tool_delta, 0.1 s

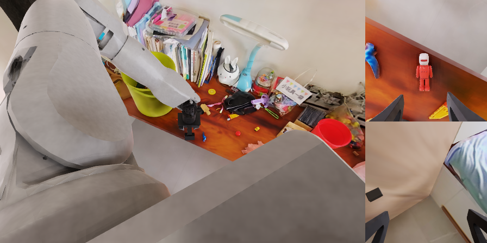R 635 970 -81, 74 60 32, 48 -13 -87, 89. L 20 788 431, 0 100 0, -100 0 -2, 49. Base. Head 63 59. Camera 857, -1 86 51, 100 1 0

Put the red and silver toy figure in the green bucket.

R500500500500500500500 L503499505500500501501 B500500500
